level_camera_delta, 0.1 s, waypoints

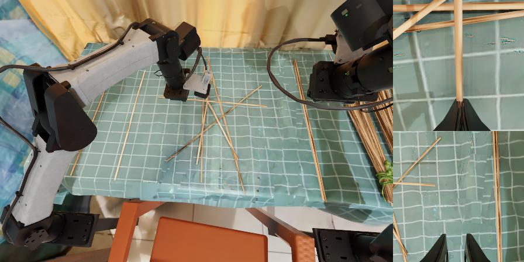R 253 320 246, 5 89 45, 100 -1 -10, 17. L -59 495 364, 14 99 6, -16 8 -98, 3. Camera 542, -3 90 43, 100 3 0

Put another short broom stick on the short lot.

R500500499500500500501 L492493492496499505497
